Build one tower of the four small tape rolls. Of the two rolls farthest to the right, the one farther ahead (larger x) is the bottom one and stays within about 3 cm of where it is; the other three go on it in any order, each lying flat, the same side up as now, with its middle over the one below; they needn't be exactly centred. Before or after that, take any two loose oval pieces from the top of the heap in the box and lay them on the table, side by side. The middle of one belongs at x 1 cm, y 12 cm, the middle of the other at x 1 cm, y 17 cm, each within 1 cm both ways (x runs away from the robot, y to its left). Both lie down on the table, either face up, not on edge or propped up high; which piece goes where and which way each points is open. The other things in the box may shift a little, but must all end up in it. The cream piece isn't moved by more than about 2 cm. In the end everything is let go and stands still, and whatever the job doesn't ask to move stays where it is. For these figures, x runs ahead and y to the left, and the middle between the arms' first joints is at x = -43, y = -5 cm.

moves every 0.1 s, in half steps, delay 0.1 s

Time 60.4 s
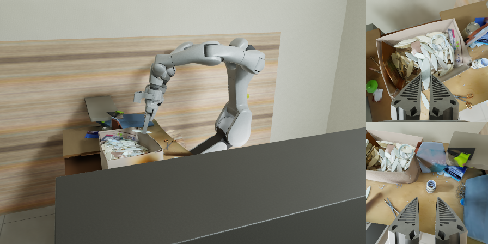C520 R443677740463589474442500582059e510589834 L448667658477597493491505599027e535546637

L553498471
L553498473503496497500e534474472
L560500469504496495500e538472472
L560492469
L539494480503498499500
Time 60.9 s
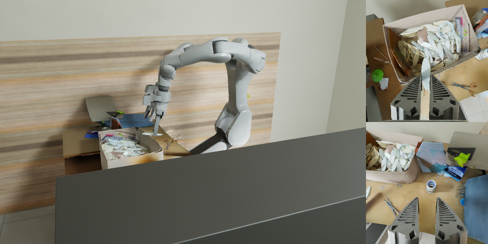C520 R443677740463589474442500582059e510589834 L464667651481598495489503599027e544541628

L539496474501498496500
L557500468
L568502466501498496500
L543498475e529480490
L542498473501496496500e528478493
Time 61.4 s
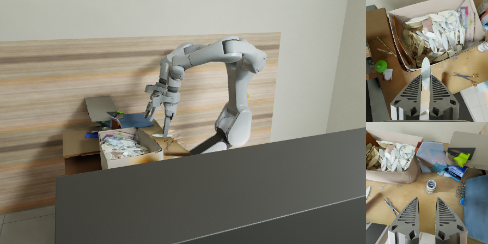C520 R443677740463589474442500582059e510589834 L478667646484599497488501599027e554539619

L546492472
L562498470501498496500
L545498476
L540514479501498496500
L550532474e526506482
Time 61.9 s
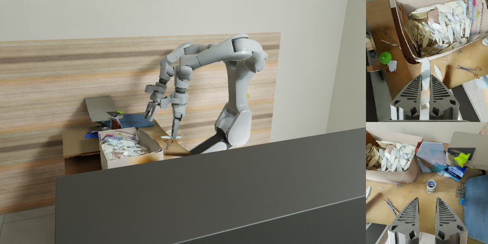C520 R443677740463589474442500582059e510589834 L489667640486599498487500599027e562537615

L559542473502498494500e531510479
L531548486
L515566493
L515578499
L513554500
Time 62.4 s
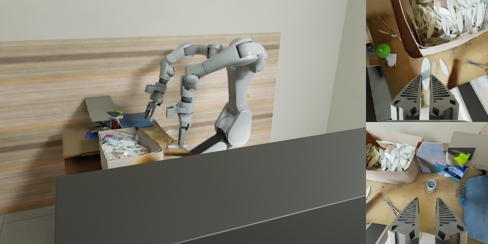C520 R443677740463589474442500582059e510589834 L497679636488599498486500599027e565542611

L510554502
L504568500
L506574500
L507554498
L505544498e492532493
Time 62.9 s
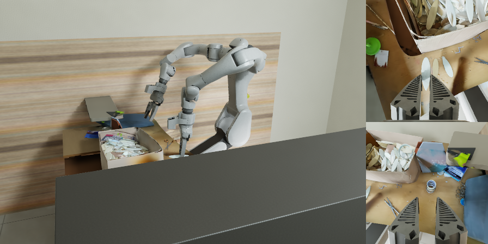C520 R443677740463589474442500582059e510589834 L499693636489599499486500599027e560549610

L504542495e494532493
L506540496
L503532497
L500526496
L500516496
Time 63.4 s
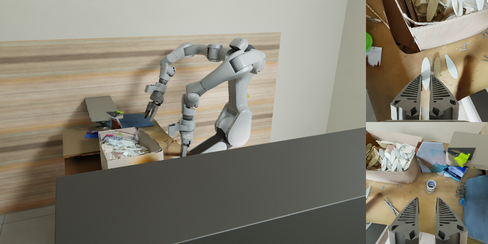C520 R443677740463589474442500582059e510589834 L500702636489599499486500599027e558555609

L499514497
L499514497
L500516496
L498514495
L500514496
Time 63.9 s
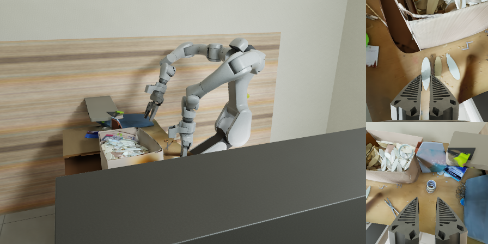C520 R443677740463589474442500582059e510589834 L500705636489599499486500599027e557556610

L499514497
L499512497
L498508495499500502514
L498504495499500502514
L501502498500500500510
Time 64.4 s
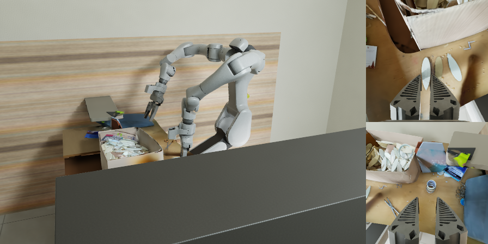C520 R443677740463589474442500582059e510589834 L499706636489599499486500599034e556558610

hold
L501504498
hold
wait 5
L500484500
L500468500
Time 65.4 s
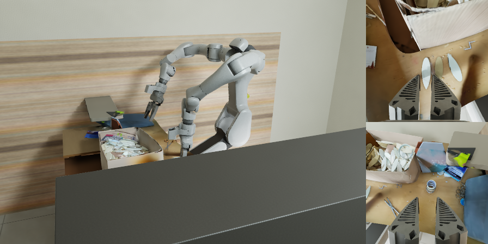C520 R443677740463589474442500582059e510589834 L499706636489599499486500599039e557557609

L507440498
L510420495
L523404485
L535398475e593466473
L534404476e592476476
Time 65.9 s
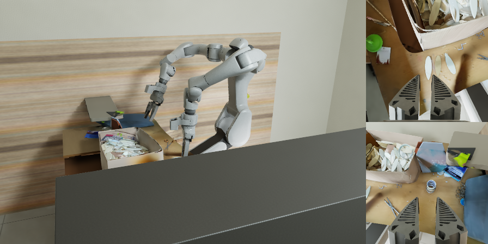C520 R443677740463589474442500582059e510589834 L504690633490599498486500599039e566550607

L530416481
L522438487
L512454492
L507476498
L504490501e504484506
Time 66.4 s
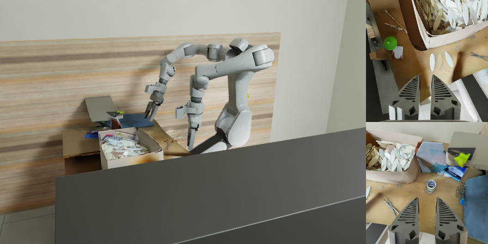C520 R443677740463589474442500582059e510589834 L509675629489599498486500599039e581546604

L503496503e498486506
L493490502
L493494502
L495496502
hold
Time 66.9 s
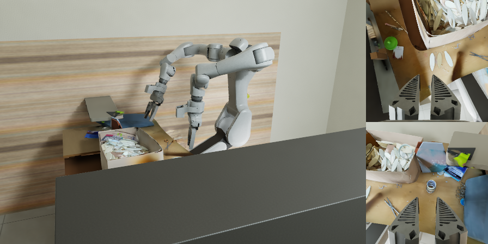C520 R443677740463589474442500582059e510589834 L510674629489599499486500599039e582544605

hold
hold
hold
hold
hold
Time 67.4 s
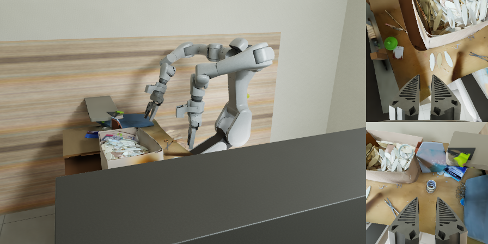C520 R443677740463589474442500582059e510589834 L510674629489599499486500599039e582544605

hold
hold
hold
hold
hold
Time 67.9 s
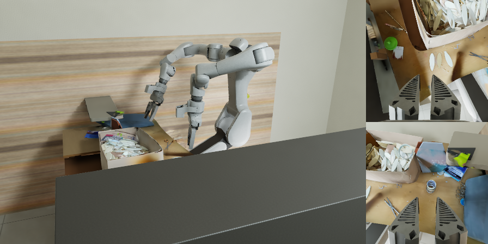C520 R443677740463589474442500582059e510589834 L510674629489599499486500599039e582544605

hold
hold
hold
hold
hold
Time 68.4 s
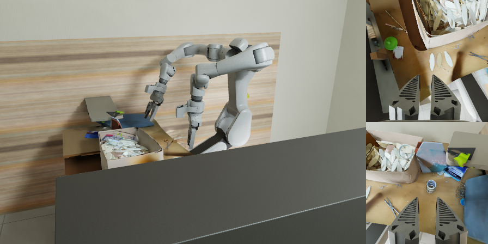C520 R443677740463589474442500582059e510589834 L510674629489599499486500599039e582544605

done
